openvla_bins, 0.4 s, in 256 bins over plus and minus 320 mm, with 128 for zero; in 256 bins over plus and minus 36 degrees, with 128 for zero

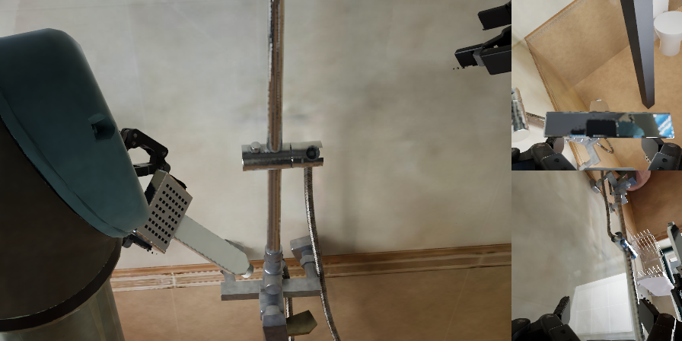R 257 -155 955, -67 10 74, -51 66 -55, 75. L -118 58 1024, 64 49 60, -42 87 -26, 82. Camera 1167, 0 -64 -76

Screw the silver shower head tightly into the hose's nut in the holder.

128 128 128 128 128 128 218 135 126 125 131 112 114 123
